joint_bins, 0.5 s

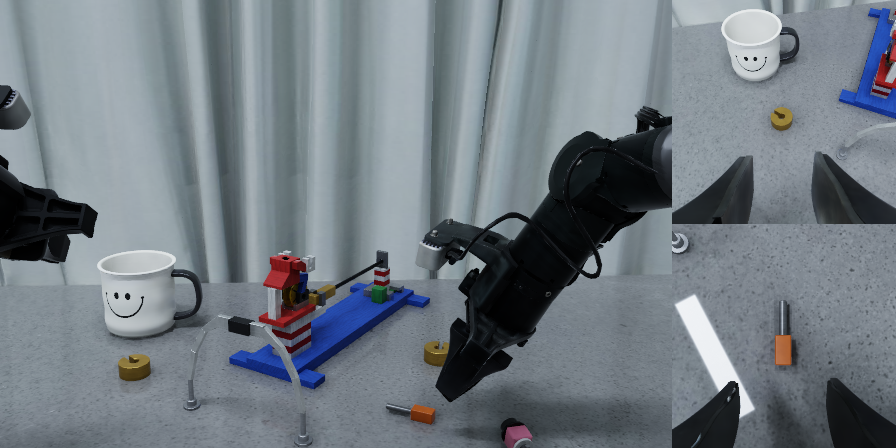R joints 19 89 -66 27 51 -57, 317 -101 60, 23 44 -87, 89 -46 0, 45. L joints 0 50 -53 -15 43 17, 279 259 198, 81 -15 -57, -19 -98 0, 32. Camera -287 31 369, 96 -3 -27, -3 -100 0

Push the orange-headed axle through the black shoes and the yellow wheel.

134 137 135 133 106 126 92 128 128 129 128 128 128 81
